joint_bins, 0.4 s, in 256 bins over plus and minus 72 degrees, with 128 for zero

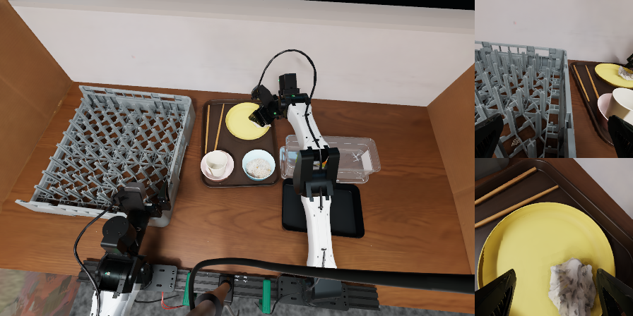R joints 11 154 142 -45 -31 -38, 603 -56 85, 35 59 -72, 85 -53 -2, 70. L joints -3 1 0 -10 -1 -5, 242 246 176, 99 0 -15, 1 -100 7, 91. Camera 4 -24 849, 46 3 -89, 8 -100 1

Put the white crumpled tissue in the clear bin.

128 127 126 130 128 128 196 128 128 128 128 128 128 255
